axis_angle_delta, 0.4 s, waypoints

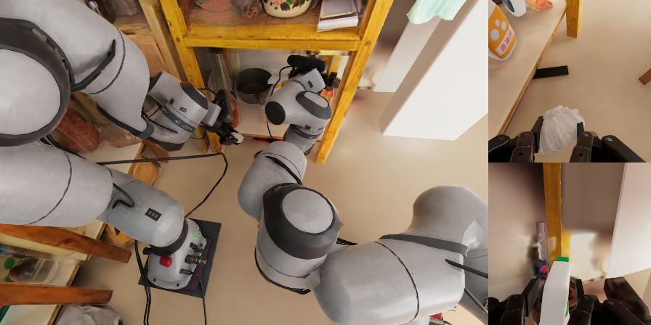R 625 -77 245, 90 -36 -26, -37 -93 0, 47. L 374 194 129, 17 -50 -85, -95 -32 1, 40. Camera -122 18 783, 50 16 -85, 17 -98 -9

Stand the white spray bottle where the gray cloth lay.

right position: 0.0 0.1 0.0; rotation: -0.65 0.40 0.65 0.1; gripper: 4.6
left position: 0.0 0.0 0.0; rotation: 0.98 0.12 0.14 0.1; gripper: 0.1
